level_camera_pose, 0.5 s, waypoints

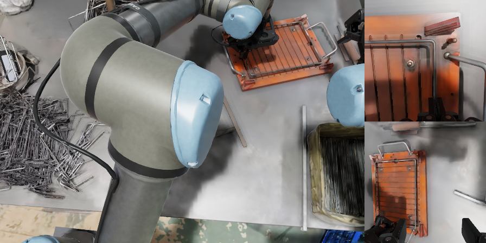R 346 510 385, 1 93 38, 18 37 -91, 70. L 173 732 577, -1 100 -1, -98 -1 -20, 4. Camera 775, -4 91 42, 100 4 0
R586628346501593538518537409070 L543683394499600499402499480004

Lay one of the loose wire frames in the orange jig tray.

L543686394499600499402499480000
